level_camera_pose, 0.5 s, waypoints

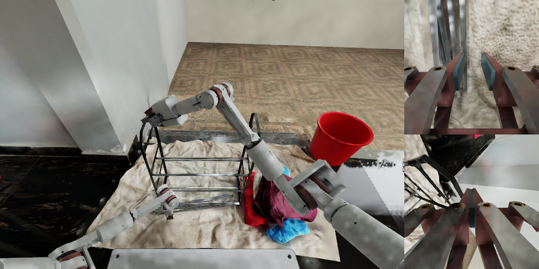R -206 455 530, -70 57 43, -48 -82 30, 0. L -166 1010 421, -2 99 12, 14 12 -98, 25. Base. Camera 1051, 0 71 71, 100 0 0
R449614383430557543452418530000 L459753355498599512514512402025 B500500500

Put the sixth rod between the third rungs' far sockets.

R449614383430557543452418531000 L459754358498599513515513402018
